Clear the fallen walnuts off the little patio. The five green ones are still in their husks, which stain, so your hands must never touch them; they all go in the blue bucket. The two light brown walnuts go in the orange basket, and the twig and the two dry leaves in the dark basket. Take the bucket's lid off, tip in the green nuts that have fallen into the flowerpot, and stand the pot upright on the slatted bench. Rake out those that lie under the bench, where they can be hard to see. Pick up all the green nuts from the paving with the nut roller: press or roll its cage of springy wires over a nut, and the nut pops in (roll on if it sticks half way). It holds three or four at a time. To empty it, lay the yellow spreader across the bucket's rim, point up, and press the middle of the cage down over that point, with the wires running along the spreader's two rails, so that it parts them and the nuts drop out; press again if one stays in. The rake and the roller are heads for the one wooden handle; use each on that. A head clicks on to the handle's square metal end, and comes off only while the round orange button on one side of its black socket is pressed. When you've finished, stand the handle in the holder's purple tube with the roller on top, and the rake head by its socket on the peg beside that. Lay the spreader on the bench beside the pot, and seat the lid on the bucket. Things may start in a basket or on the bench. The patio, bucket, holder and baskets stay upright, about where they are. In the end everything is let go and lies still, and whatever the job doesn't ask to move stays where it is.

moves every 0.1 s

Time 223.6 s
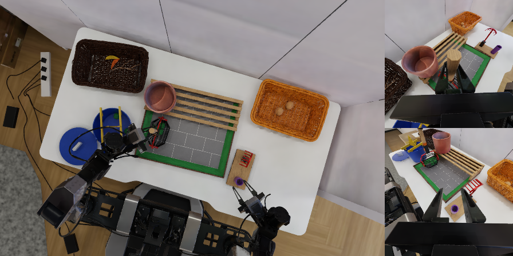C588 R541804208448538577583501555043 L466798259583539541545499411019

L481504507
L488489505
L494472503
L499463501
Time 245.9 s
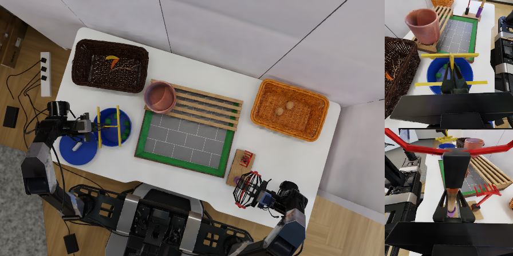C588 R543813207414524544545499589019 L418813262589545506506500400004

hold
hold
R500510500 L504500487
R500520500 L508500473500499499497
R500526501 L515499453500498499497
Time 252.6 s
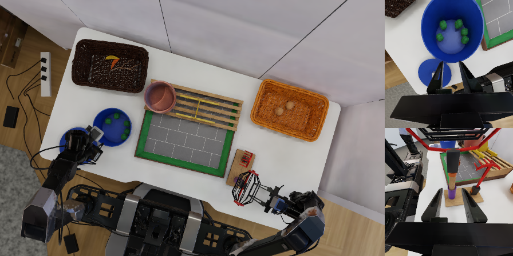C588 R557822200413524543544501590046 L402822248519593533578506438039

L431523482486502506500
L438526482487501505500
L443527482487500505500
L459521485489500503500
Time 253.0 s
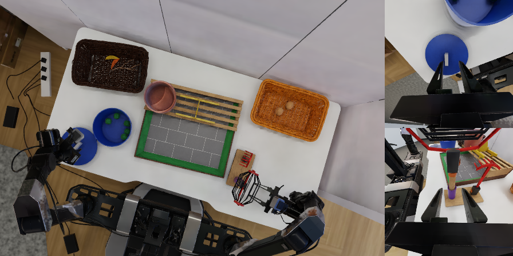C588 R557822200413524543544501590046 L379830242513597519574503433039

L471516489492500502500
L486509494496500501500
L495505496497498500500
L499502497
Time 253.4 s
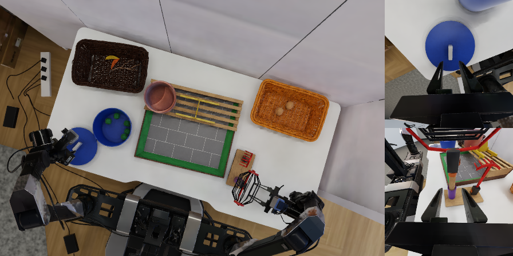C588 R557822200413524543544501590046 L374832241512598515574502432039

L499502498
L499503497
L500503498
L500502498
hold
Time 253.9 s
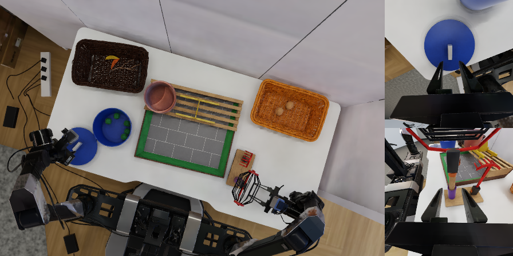C588 R557822200413524543544501590046 L374833240512598514574500433039

hold
hold
L501513502
L503526504
L504533503
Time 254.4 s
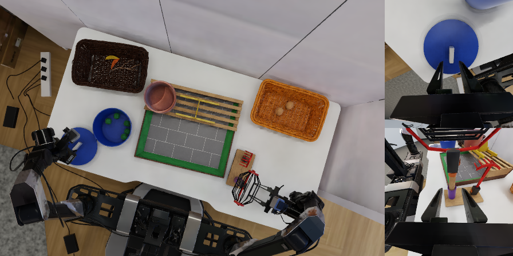C588 R557822200413524543544501590046 L374839241511598514575501434039

L505533502
L504527502
L504521501
L503511500500501500461
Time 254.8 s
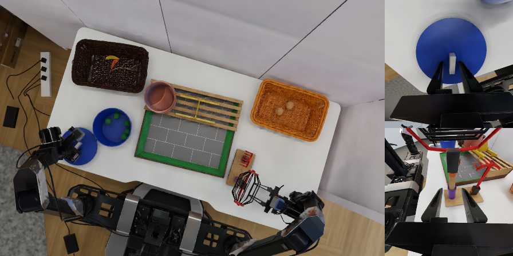C588 R557822200413524543544501590046 L375848242512598513575500434032

L502504500500501500461
L501500501501501500475
L501500501501501500489
L501500501501501500489
L501500501501500500489
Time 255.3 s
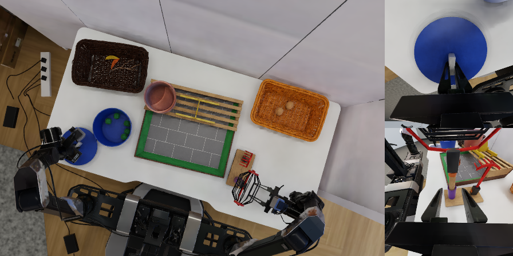C588 R557822200413524543544501590046 L375849242512598513575500433012

L501492501
L501483501
L501476501
L500472504
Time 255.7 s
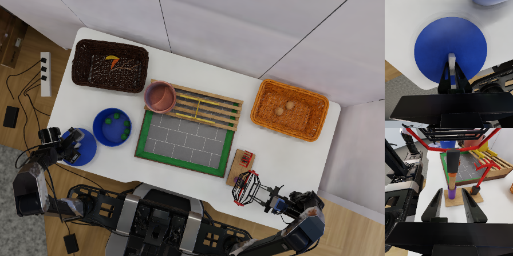C588 R557822200413524543544501590046 L376844241512599512574499433012

L500481503
L500491503
L500497501
L500498501
L500498501
L500498501
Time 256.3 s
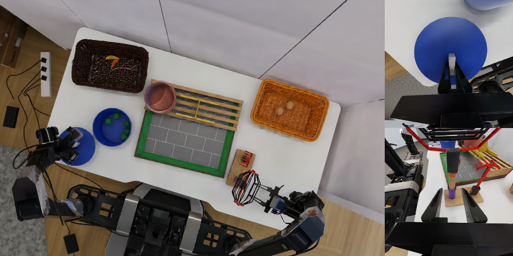C588 R557822200413524543544501590046 L376840242512598513574500433012

hold
hold
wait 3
L507496490
L514492479
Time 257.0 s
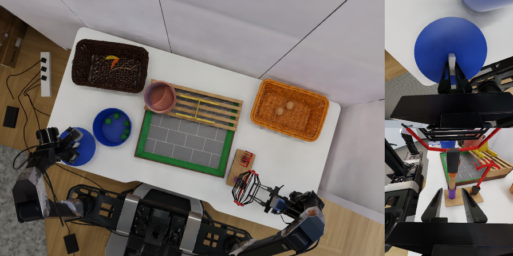C588 R557822200413524543544501590046 L377839240512598514575500434012

L525486463
L532483452499502500490
L538480448500503500490
L540479450500503500490
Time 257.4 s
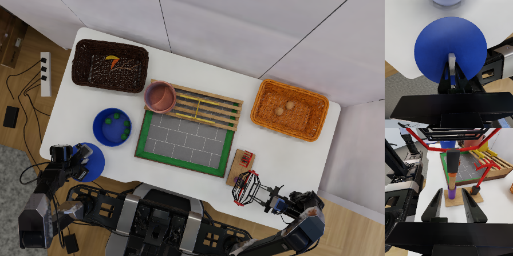C588 R557822200413524543544501590046 L390832223512598513576499435012

L545476461501505500490
L549474472501506501490
L555472493501508500490
L559471508501509500490
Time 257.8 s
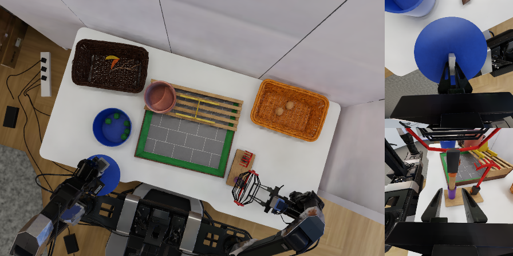C588 R557822200413524543544501590046 L409821215512598512574499433012

L553476528501507501490
L546481541500506501490
L526492556
L511499564500502500490
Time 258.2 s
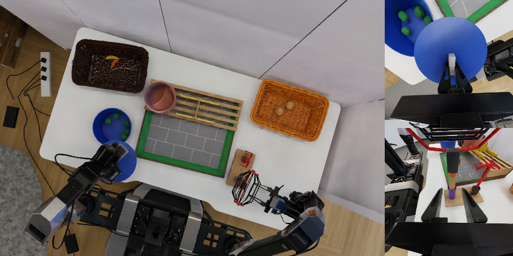C588 R557822200413524543544501590046 L424815231513598513568501427012

L493507567
L485511566
L482514560
L484514554
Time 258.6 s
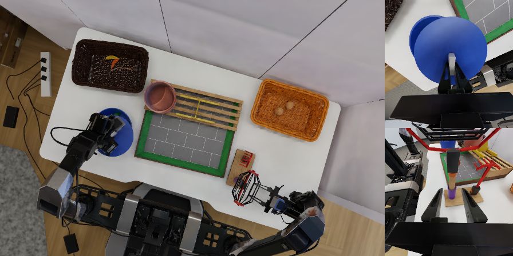C588 R557822200413524543544501590046 L419818255513598513568501427012

L490517533
L494520517
L498514504
L499507501
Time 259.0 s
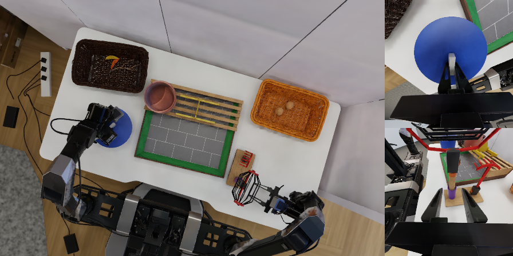C588 R557822200413524543544501590046 L417823261512599512569500428012

L499503501
L499502501
L499502501
L499502501
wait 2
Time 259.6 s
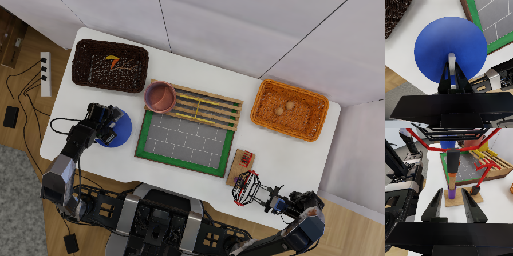C588 R557822200413524543544501590046 L417823261512598512569500427012

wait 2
L500506500
L499511501
L499514500
L499514500
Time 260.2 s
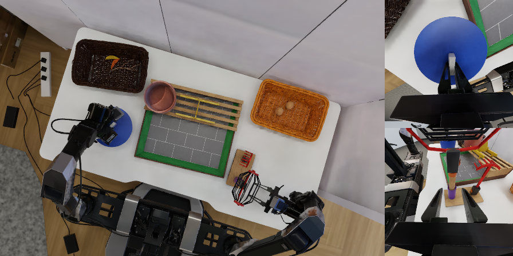C588 R557822200413524543544501590046 L417827262513598513569500427012

L499509499499501500529
L500503499500501500529
L500502499500500501522
hold
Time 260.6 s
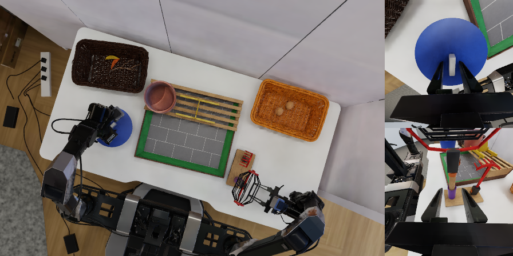C588 R557822200413524543544501590046 L417828262513598513568501427038

L499490497
L498479496
L497465498
L497456499
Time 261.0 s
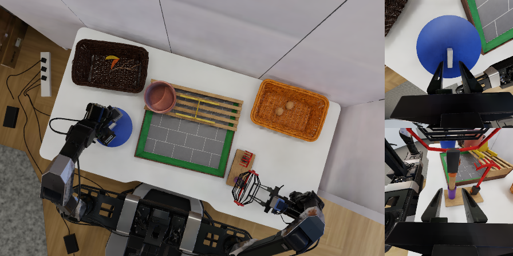C588 R557822200413524543544501590046 L416821260512599510568499427039

L497462500
L498472500
L499486500
L499494501
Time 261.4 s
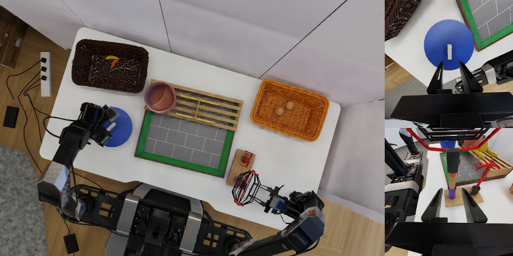C588 R557822200413524543544501590046 L416812260513598512568500427039

hold
hold
hold
hold
hold
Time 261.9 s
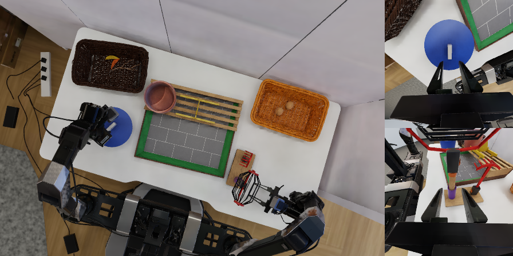C588 R557822200413524543544501590046 L416811260513598512568500427039

hold
hold
hold
hold
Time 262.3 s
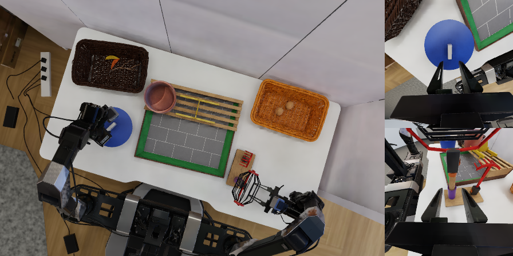C588 R557822200413524543544501590046 L416811260513598512568500427039

hold
hold
hold
hold
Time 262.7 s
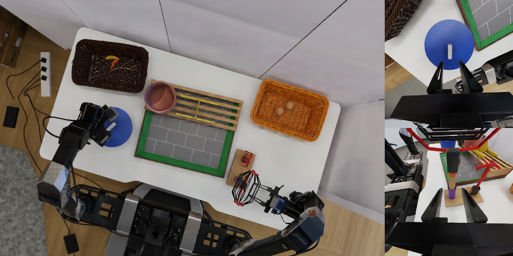C588 R557822200413524543544501590046 L416811260513598512568500427039

hold
hold
hold
hold
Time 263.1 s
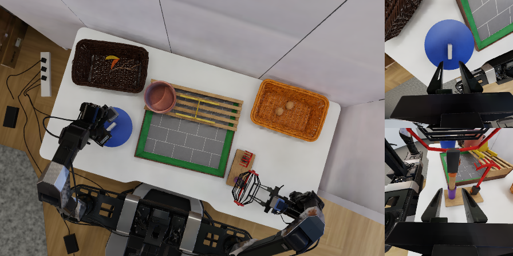C588 R557822200413524543544501590046 L416811260513598512568500427039

done
